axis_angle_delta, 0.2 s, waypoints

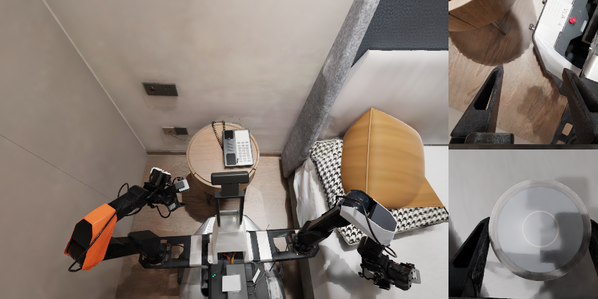R -166 -590 201, -25 -65 -72, -94 35 1, 79. L 168 198 248, 17 -47 -87, -94 -34 0, 55. Camera -99 28 1119, 50 -3 -87, -6 -100 0

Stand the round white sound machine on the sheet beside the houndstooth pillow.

right position: -0.3 0.2 -1.6; rotation: 0.58 -0.58 -0.57 1.7; gripper: 6.7
left position: 0.0 0.0 0.0; rotation: 0.97 -0.24 -0.06 0.1; gripper: 5.6
